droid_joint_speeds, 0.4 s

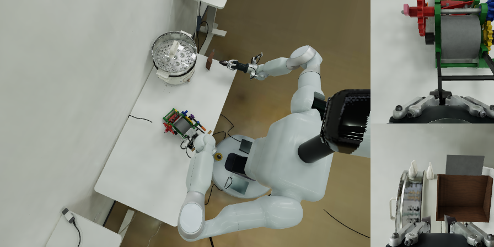R joints -58 20 -37 62 165 -11 -68, 434 -561 107, 99 11 -1, -1 0 -100, 24. L joints -34 -60 90 -112 -144 20 -55, 424 47 139, 26 -9 -96, -41 -91 -2, 6. Camera 390 213 1336, 9 -21 -97, -93 -37 0

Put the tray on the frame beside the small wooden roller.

[-0.09, 0.06, 0.25, -0.06, -0.10, -0.04, 0.11, 0.74, 0.00, 0.00, 0.00, 0.00, 0.00, 0.00, 0.00, 1.00]
